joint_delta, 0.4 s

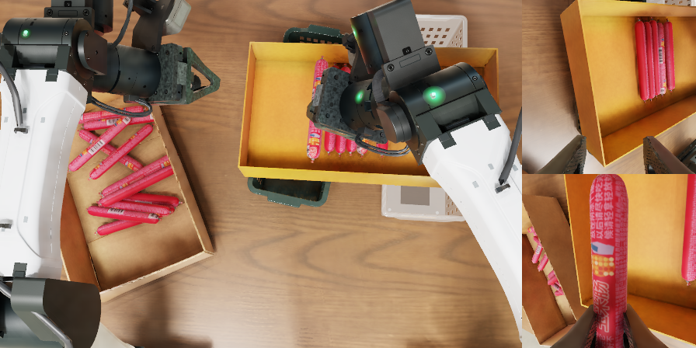R joints 25 104 96 -56 -24 39, 369 -17 231, 22 53 -82, -11 -82 -56, 16. L joints -2 110 108 -74 38 2, 406 137 245, 17 -61 -77, -19 -79 58, 36. Camera 144 -3 875, 21 9 -97, 2 -100 -9

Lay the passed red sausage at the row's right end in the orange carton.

R457472498454571409494 L541528521462396667499
